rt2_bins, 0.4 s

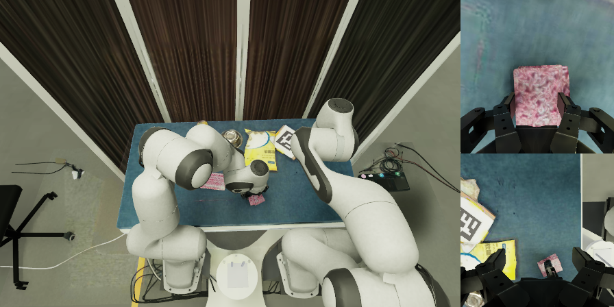R 333 -258 307, -1 -1 -100, -100 1 1, 85. L 278 -56 17, 2 0 -100, 35 -94 1, 52. Camera -133 39 1189, 48 2 -88, 3 -100 0

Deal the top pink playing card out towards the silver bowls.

0 128 128 128 128 128 128 0 127 129 146 127 128 128 118
